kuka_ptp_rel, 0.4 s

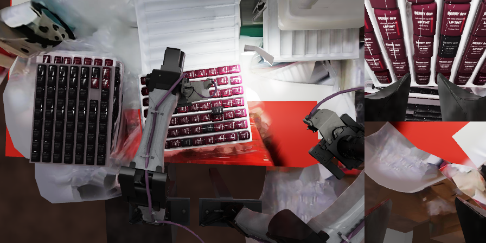R joints -43 109 110 -91 0 -90, 229 -395 281, -2 1 -100, 73 -68 -2, 87. L joints -8 122 102 -69 2 74, 405 99 164, 1 -3 -100, -99 -12 0, 35. Camera 295 -2 939, 4 6 -100, 0 -100 -6

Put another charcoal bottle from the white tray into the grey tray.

R: GRIP(87.0)
L: PTP_REL {A1 -1.57, A2 -3.68, A3 -9.01, A4 4.48, A5 -0.42, A6 -1.61}
L: GRIP(34.4)
